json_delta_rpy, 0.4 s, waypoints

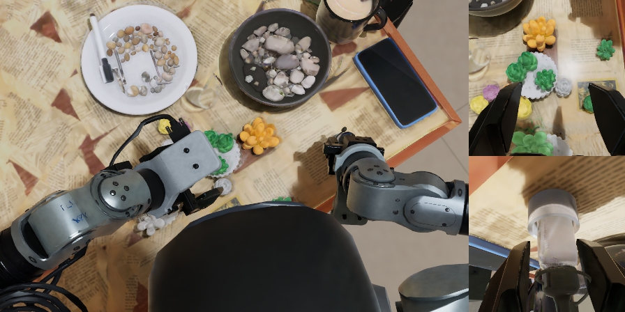R 207 -169 42, 48 -13 -87, 28 96 2, 35. L 198 37 101, 19 -62 -77, -95 -31 1, 56. Camera 101 18 732, 17 -3 -98, -20 -98 0

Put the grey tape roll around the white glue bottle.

{"right": {"position": {"x": -3.2, "y": 0.6, "z": -3.2}, "rotation": {"roll": 0.1, "pitch": 0.5, "yaw": 0.0}, "grip": 0.66}, "left": {"position": {"x": 0.0, "y": -0.2, "z": 0.0}, "grip": 0.70}}
